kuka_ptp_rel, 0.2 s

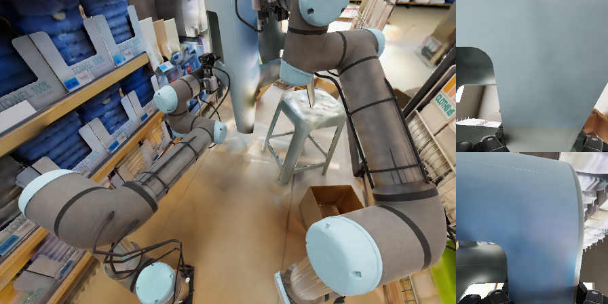R joints 102 -89 56 -146 -98 79, 571 -85 914, 100 7 -2, 0 20 98, 71. L joints 62 -85 92 -187 -97 -99, 662 69 649, 82 -58 -2, -11 -13 -99, 75. Camera -111 67 969, 68 -3 -73, -4 -100 -1

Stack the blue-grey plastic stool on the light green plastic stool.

R: PTP_REL {A1 -1.43, A2 -0.56, A3 0.52, A4 -0.05, A5 1.30, A6 -0.14}
R: GRIP(30.2)
L: PTP_REL {A1 -1.01, A2 0.45, A3 -0.48, A4 -0.03, A5 0.90, A6 -0.03}
L: GRIP(36.0)
